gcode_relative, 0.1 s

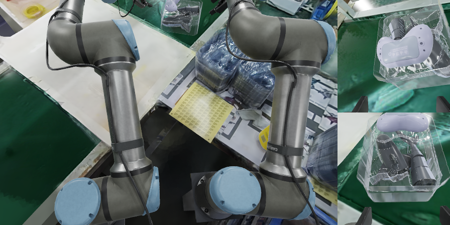R 863 -313 103, 17 62 -77, 97 -26 0, 88. L 940 -25 112, 20 -72 -66, -84 22 -50, 87. Camera -39 -5 776, 44 -6 -90, -8 -100 3

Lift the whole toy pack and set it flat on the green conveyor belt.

T1 G91 G1 X0.1 Y-0.2 Z0.6
T2 G91 G1 X-0.6 Y-0.2 Z0.0 A0.0 B0.0 C0.0 S87.4
